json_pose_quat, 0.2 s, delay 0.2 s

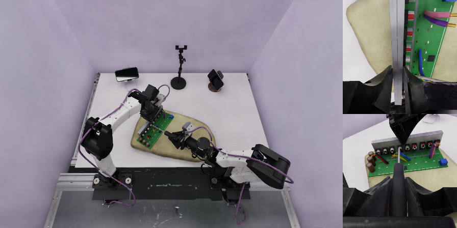R 202 -5 140, 60 80 -7, 79 -60 -14, 24. L 314 120 111, 27 -14 -95, -53 -85 -2, 17. Camera -157 3 970, 51 0 -86, 0 -100 0
{"right": {"position": [0.202, -0.005, 0.140], "rotation": [0.346, -0.676, -0.283, -0.586], "gripper": 0.024}, "left": {"position": [0.314, 0.120, 0.111], "rotation": [0.032, 0.949, -0.276, 0.150], "gripper": 0.017}}

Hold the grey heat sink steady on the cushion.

{"right": {"position": [0.205, -0.015, 0.128], "rotation": [0.372, -0.694, -0.266, -0.556], "gripper": 0.000}, "left": {"position": [0.292, 0.122, 0.092], "rotation": [0.033, 0.954, -0.282, 0.100], "gripper": 0.000}}
